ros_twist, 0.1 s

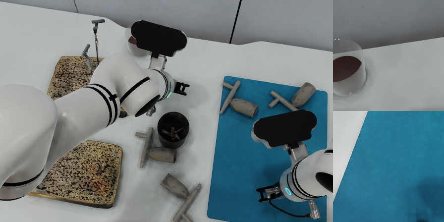R 327 -160 20, 10 4 -99, 35 -94 0, 2. L 538 80 18, 53 -10 -84, -17 -99 0, 2. Camera 114 10 775, 42 8 -90, 19 -98 0

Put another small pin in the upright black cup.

right_twist: {linear: {x: 0.000, y: 0.000, z: 0.000}, angular: {x: 0.00, y: 0.00, z: 0.00}}
right_gripper: {position: 0.000}
left_twist: {linear: {x: -0.023, y: -0.006, z: 0.057}, angular: {x: 0.06, y: 0.26, z: 0.16}}
left_gripper: {position: 0.000}
